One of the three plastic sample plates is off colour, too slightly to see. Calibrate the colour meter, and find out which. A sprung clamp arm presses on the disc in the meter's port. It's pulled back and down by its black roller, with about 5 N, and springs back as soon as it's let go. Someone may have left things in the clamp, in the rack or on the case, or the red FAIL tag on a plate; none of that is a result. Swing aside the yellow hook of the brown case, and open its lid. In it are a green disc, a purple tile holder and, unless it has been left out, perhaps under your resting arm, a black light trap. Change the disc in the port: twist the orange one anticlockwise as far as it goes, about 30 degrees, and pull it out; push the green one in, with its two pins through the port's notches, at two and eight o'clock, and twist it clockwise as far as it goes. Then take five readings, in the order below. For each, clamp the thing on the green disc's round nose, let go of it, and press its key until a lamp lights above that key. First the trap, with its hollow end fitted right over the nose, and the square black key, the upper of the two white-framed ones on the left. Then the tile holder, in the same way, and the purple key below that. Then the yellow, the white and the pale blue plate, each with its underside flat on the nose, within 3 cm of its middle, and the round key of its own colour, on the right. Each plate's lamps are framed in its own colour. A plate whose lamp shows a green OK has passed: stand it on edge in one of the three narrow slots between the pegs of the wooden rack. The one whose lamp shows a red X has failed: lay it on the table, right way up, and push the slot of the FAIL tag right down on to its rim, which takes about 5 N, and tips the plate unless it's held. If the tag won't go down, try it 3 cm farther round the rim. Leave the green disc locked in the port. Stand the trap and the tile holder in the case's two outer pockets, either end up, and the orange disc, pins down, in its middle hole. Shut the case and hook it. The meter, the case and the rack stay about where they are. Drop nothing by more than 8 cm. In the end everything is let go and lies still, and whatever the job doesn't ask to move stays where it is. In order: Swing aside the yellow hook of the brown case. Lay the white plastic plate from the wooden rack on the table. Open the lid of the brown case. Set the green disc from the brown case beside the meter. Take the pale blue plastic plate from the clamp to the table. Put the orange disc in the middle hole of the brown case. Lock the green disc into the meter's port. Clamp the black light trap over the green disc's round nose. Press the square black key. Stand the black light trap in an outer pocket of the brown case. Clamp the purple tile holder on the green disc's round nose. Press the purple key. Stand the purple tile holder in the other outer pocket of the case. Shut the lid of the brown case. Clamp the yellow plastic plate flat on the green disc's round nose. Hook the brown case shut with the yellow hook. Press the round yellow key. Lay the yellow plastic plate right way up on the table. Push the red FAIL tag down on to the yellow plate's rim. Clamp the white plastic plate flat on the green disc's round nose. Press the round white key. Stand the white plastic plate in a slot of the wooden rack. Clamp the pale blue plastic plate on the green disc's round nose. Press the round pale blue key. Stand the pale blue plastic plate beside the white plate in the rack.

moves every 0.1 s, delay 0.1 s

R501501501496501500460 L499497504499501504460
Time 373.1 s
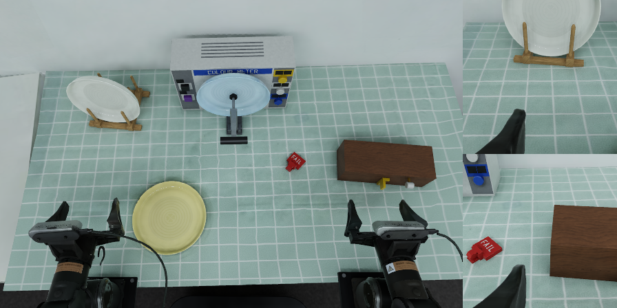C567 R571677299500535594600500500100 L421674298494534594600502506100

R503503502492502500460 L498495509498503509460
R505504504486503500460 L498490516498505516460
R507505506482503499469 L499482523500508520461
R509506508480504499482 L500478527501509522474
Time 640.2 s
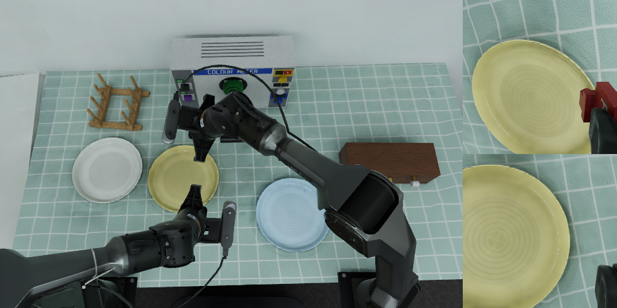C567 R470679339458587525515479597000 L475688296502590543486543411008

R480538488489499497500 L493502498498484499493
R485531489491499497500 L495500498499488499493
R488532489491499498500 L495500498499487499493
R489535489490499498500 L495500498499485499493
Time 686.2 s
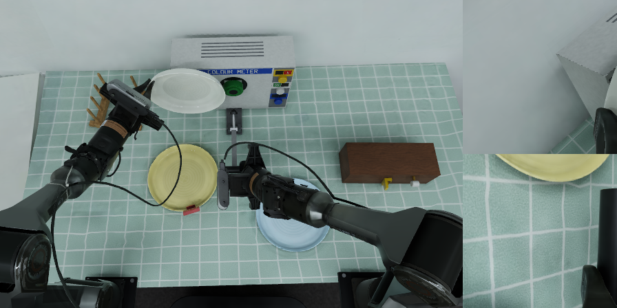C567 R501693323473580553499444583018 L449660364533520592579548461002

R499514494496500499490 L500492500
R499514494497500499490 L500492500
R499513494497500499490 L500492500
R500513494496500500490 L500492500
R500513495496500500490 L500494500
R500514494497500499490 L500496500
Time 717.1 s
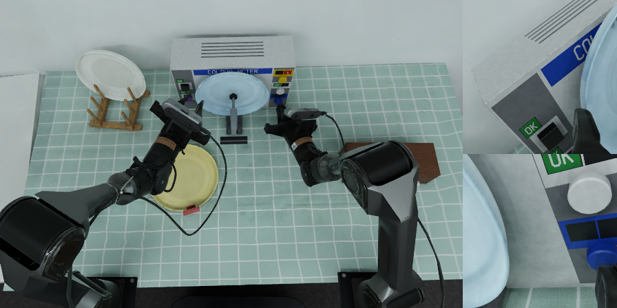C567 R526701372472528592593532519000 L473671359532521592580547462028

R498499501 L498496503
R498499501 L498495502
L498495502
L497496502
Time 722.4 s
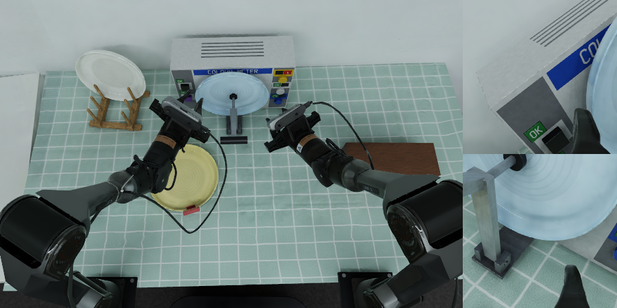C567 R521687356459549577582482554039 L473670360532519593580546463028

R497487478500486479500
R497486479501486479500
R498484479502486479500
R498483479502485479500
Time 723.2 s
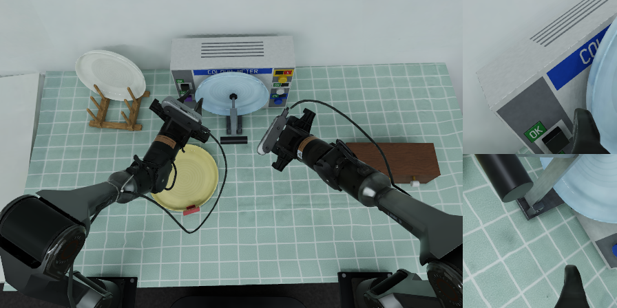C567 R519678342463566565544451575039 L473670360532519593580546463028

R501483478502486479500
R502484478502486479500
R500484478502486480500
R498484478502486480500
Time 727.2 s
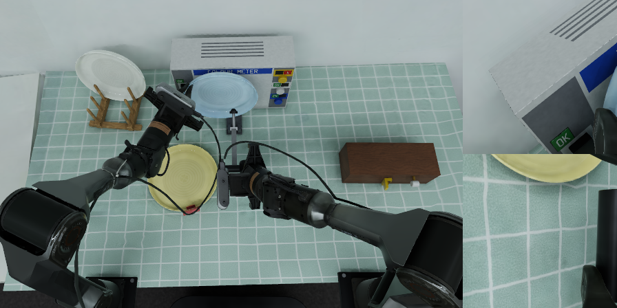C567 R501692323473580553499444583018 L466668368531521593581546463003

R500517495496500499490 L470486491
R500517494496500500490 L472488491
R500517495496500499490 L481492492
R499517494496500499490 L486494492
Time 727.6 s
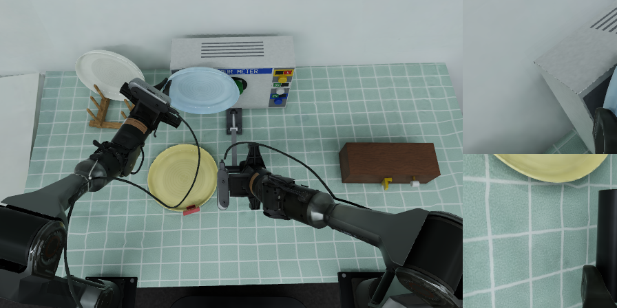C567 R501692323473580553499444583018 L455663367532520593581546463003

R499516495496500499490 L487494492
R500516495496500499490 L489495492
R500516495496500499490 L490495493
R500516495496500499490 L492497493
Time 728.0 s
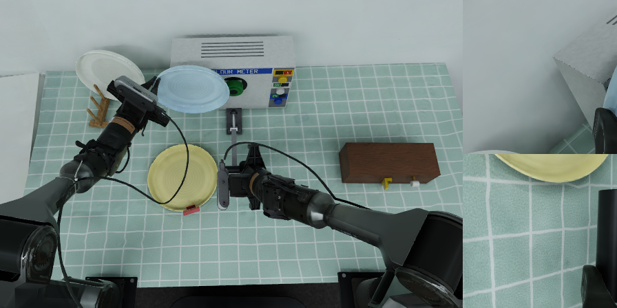C567 R501692323473580553499444583018 L451661366532520593580546462003

R499516495496500499490 L494497493
R499516495496500499490 L495498493
R500516495496500499490 L495498493
R500516495496500499490 L495498493
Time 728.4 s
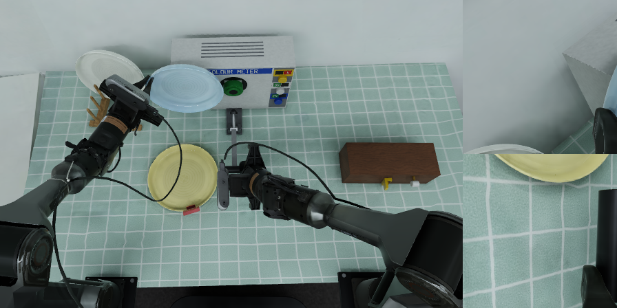C567 R501692323473580553499444583018 L447660366532520592580546462003

R499516495496500499490 L498498494
R499516495496500499490 L501499494
R500516495496500499490 L503500494
R500516495496500499490 L502500495
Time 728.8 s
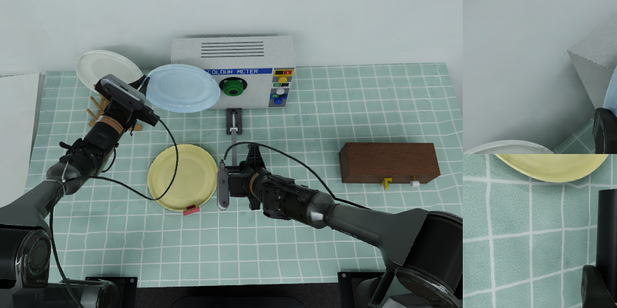C567 R501692323473580553499444583018 L446660366533520592580546462003

R499516495496500499490 L502500495
R499516495496500499490 L503500495
R500516495496500499490 L503500495
R500516495496500499490 L503500495
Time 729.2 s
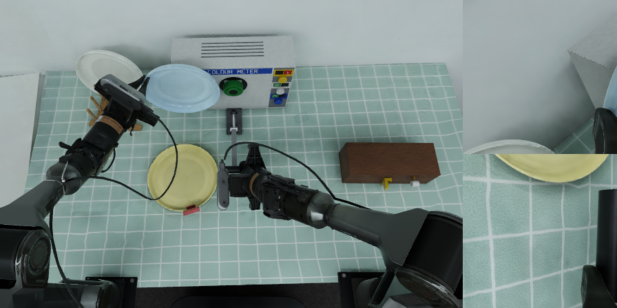C567 R501692323473580553499444583018 L446660366533520592580546462003

R499516495496500499490 L503500495
R499516495496500499490 L503500495
R500516495496500499490 L503500495
R500516495496500499490 L503500496
R499516495496500499490 L502501497
R499516495496500499490 L501500498
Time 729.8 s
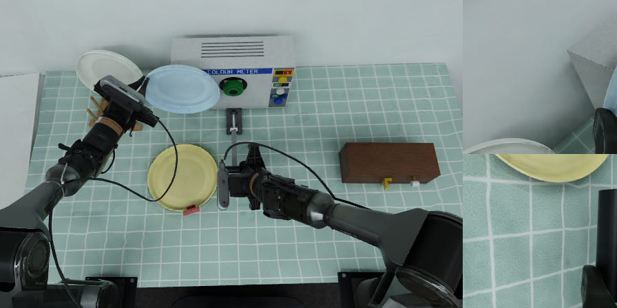C567 R501692323473580553499444583018 L446660365532520592580545462003

R499516495496500499490 L501501498
R500516495496500499490 L502500499
R500516495496500499490
R499516495496500499490
R499516495496500499490
R500516495496500499490
R500504501498500500490 L490495495501501504498
R499492507500500500490 L479489491503502507498
R499484513501500499490 L467485493504502510498
R499478517503500499490 L462484496505502512498
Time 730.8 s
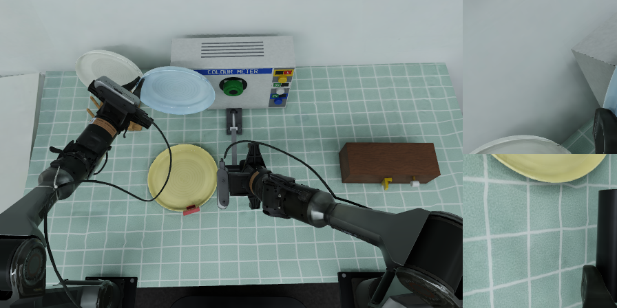C567 R501690324474580554499444583018 L441657363533521592577551461003

R499479518 L464482499506503511498
R499483517502500500490 L465477500508503511498
R499488515501500500490 L465474501508503511498
R500491513501500500490 L465474501508503511498
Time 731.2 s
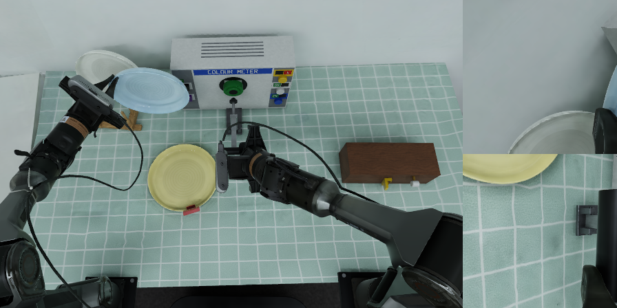C567 R501680332474576559499439579018 L427652362531520593569563463003

R500495510 L463477500507503512498
R500497508499500499490 L462479500507504512498
R500499506 L463483500506504512498
R500502502 L461490500504503513498
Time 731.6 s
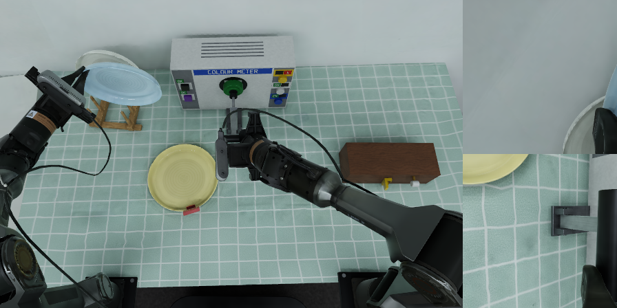C567 R501677336473576560499438578018 L414645362531517593558575467003

R500502502 L459496499503503513498
R499502501 L465499499502502511498
R499502501500500500523 L477509503500502508498
R499502501500500500523 L486517506498502506498
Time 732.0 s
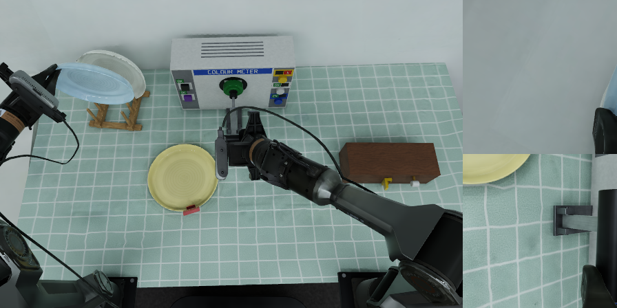C567 R501677336474576559499439579023 L402644362530519593547582468003

R499502501500500500517 L492515506498502503498
R499502501 L495508504
R501496495 L497502503
R503489489 L497500502
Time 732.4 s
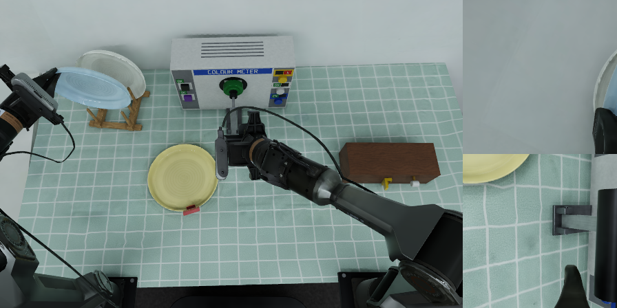C567 R501677336474576559498438579039 L401648363531522592545582465003

R510480483 L498500502
R513476479 L498500502
R515478479 L497500502
R511489485 L497500502
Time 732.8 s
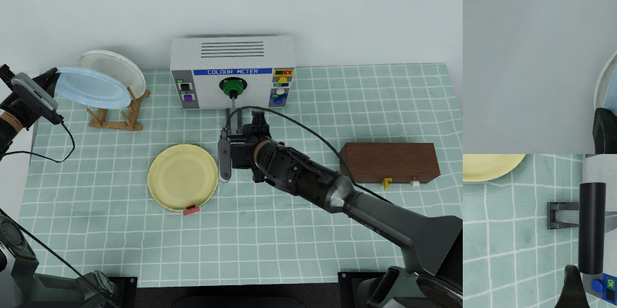C567 R504669332473575560500437578039 L401648363531522592545582465003

R510493487 L497500502
R509494488 L497500502
R509493488 L497500502
R509493489 L498501502
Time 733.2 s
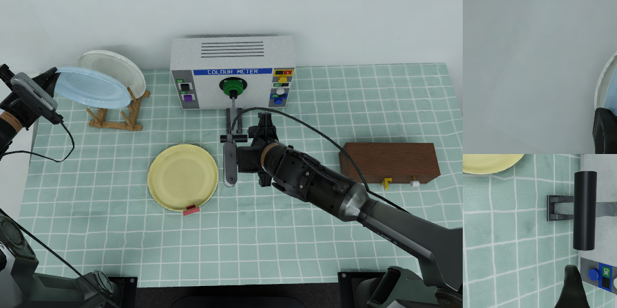C567 R506665329473575560500438578039 L401648363532522592545583465003

R508495490
R507496490
R507497490
R507497491
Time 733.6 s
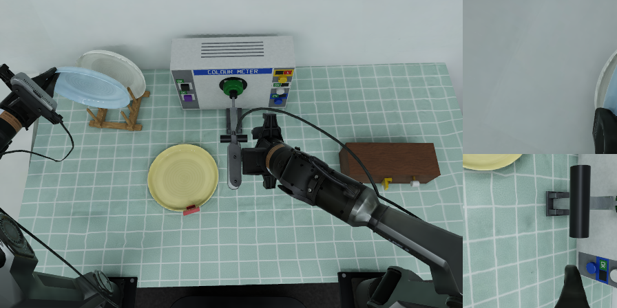C567 R508663327473575560499438578039 L401648363532522592544583465003

R506497492
R504499493
R503501494
R502502495
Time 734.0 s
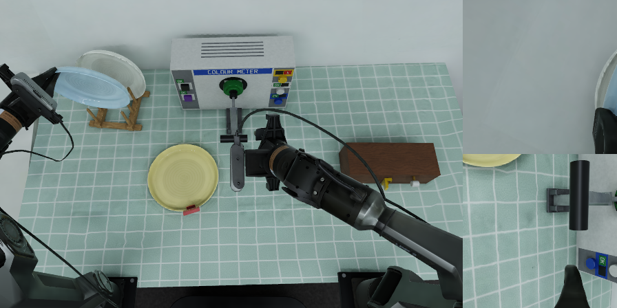C567 R509661326474576560499438578039 L401648363532522592544583465003

R502502496
R502502496
R502502496
R502502496
R502502496
R502502496
R502502497
R501502498
hold
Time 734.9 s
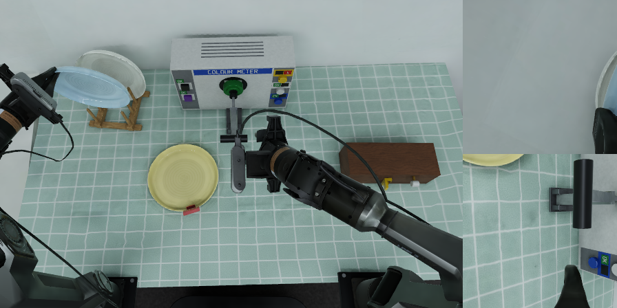C567 R509662325474576559499438579039 L401648363532521592544583465003

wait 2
L500505501
L500510503500499501498
L501514504
L501517504498499500498
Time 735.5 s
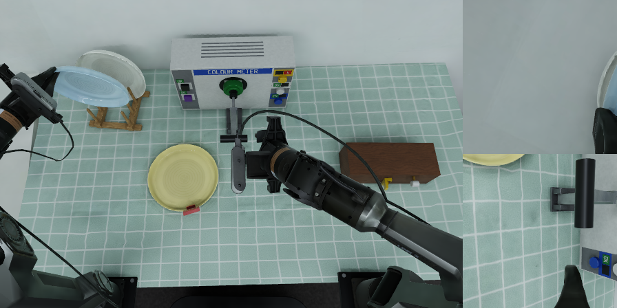C567 R509662325474576559499438579039 L400649364531520593544584467003

L502521504496499500498
L502524504495499500498
L501530504494499500498
L501532505494499500498
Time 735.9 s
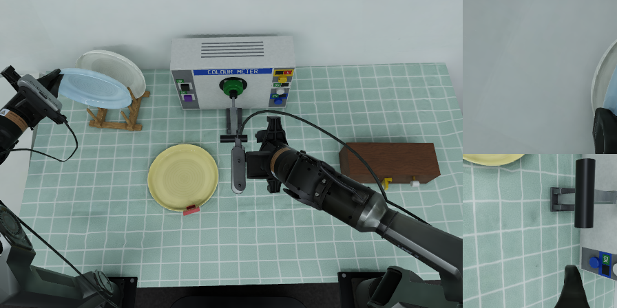C567 R509662325474576559499438579039 L400654366531523592544583465003

L501528504495499500498
L501525502495499501498
L502522501496499501498
L502521501496499500498
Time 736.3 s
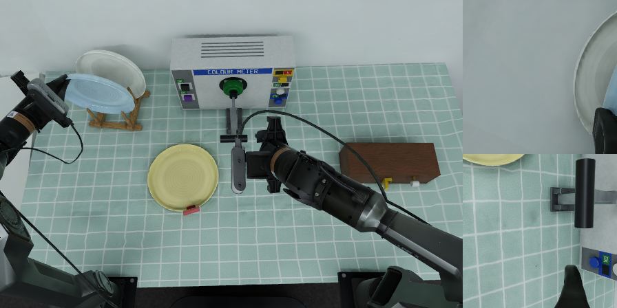C567 R509662325474576559499438579039 L400661367531526592543582462003

L502519501496499500498
L502516500496499500498
L502515499497500500498
L502516499497500500498
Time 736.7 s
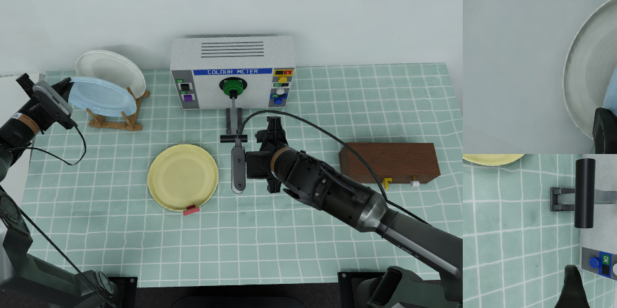C567 R509662325474576559499438579039 L400664368530527591543581461003

L502516499497500500498
L503514498497500500498
L504511498
L504508498
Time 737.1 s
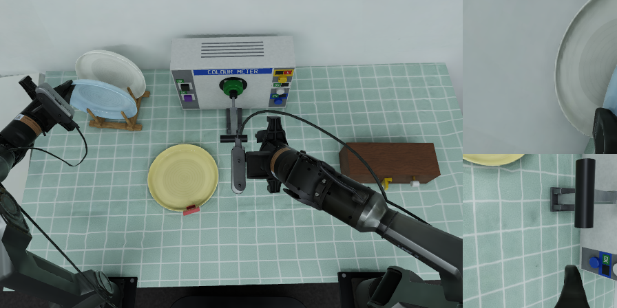C567 R509662325474576559499438579039 L400667368530528591543581460003

L503507498
L503507498
L503507498
L503507498
L503507498
L503507498
L502506498
L501504499
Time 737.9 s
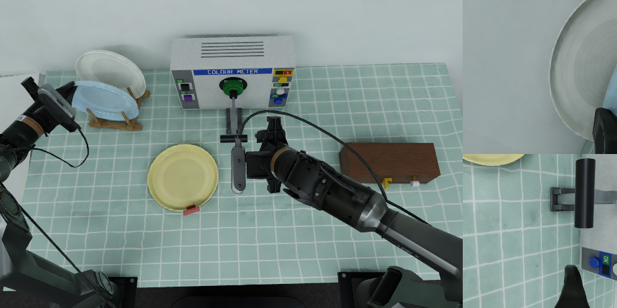C567 R509662325474576559499439579039 L401668368531529591543580459003

L500502499
hold
hold
L500501500499500500521
L500501500499500500521
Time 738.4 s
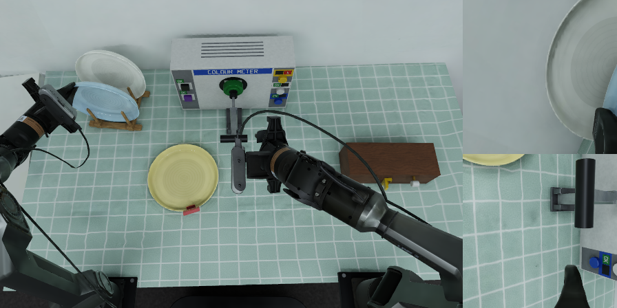C567 R509662325474576559499439579039 L401669368530530591544580459010

L500501499499500500514
hold
hold
hold
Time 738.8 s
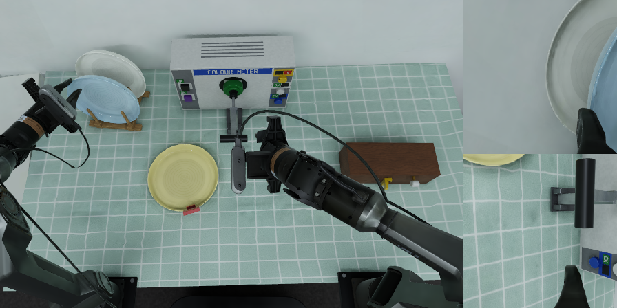C567 R509662325474576559499439579039 L401669368530530591544580459023

hold
L496497486
L492493474
L493492475
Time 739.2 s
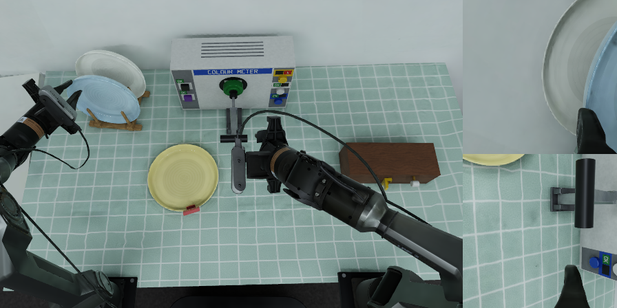C567 R509662325474576559499439579039 L400669364530531590544579458023

L499489476
L504488478
L506487479
L505488482
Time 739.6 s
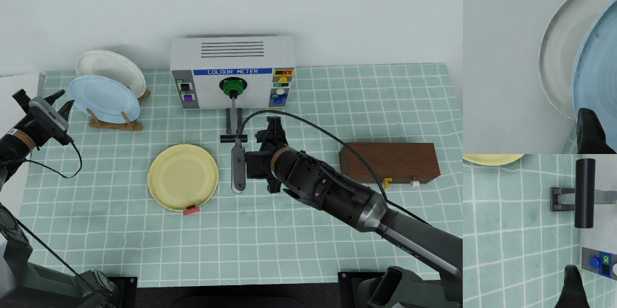C567 R509662325474576559499439579039 L399666357530531590544580458023

L504490485
L504492487
L504493489
L504493490
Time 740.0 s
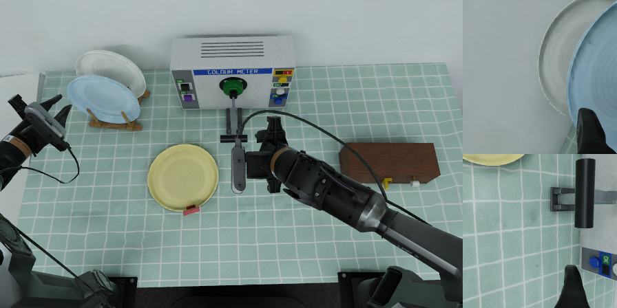C567 R509662325474576559499439579039 L400664353530531590544580458023

L503493490
L503493490
L503494492
L503495495
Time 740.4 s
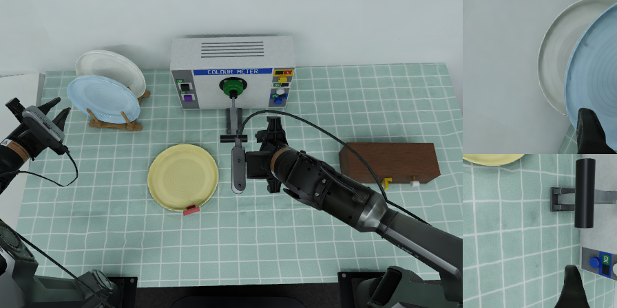C567 R509662325474576559499439579039 L400662351530531590544580458023

L503496497
L503497497
L502497498
L502497498
L502497498
L502497498
L502497498
L502497498
L502497498
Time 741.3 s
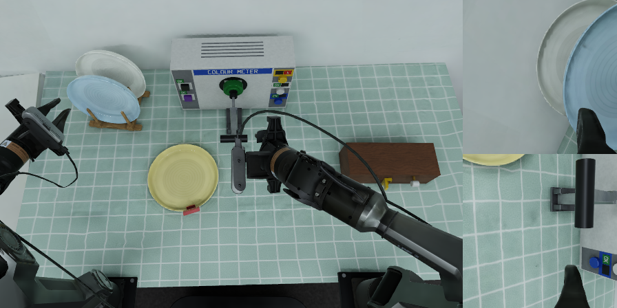C567 R509662325474576559499439579039 L400662350530531590544580458023

L502497498
L501498499
hold
hold
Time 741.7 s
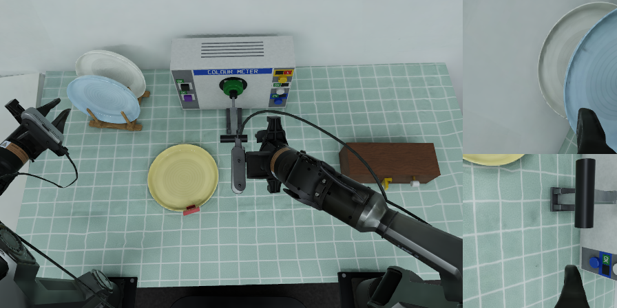C567 R509662325474576559499439579039 L401662350531530590544580459023

hold
hold
hold
hold
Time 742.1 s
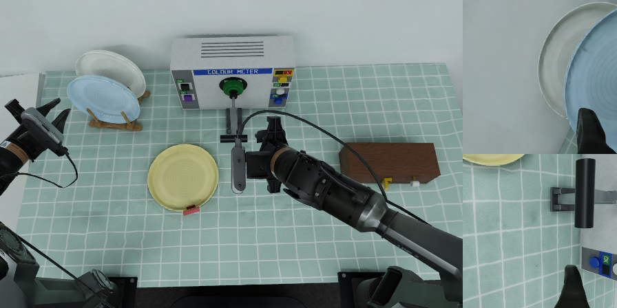C567 R509662325474576559499439579039 L401662350531530590544580459023

hold
hold
hold
hold
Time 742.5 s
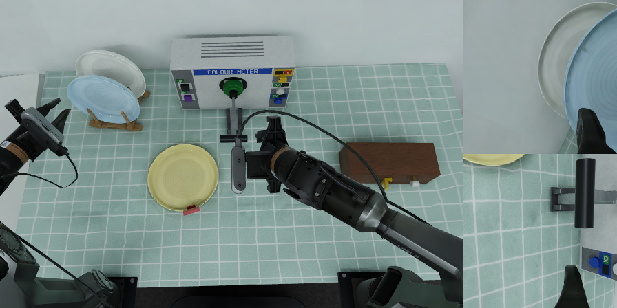C567 R509662325474576559499439579039 L401662350531530590544580459023

hold
hold
hold
hold
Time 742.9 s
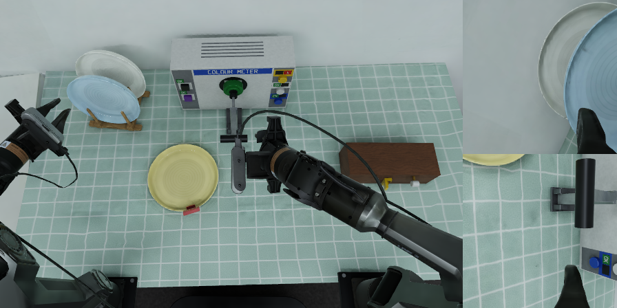C567 R509662325474576559499439579039 L401662350531530590544580459023

done
